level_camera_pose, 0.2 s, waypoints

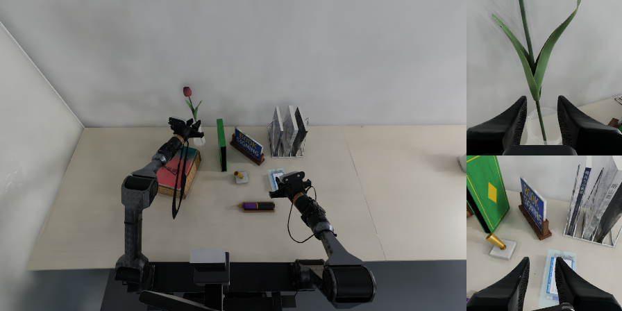R 204 865 430, -28 50 82, 95 0 32, 29. L -170 886 735, 42 20 89, 91 -14 -40, 35. Camera 1043, 1 85 53, 100 -1 0
R551716358472550582595500532029 L457722434542520589591486460035

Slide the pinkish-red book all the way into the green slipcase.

R551716358472550582595501532030 L455720428542519589591487460036
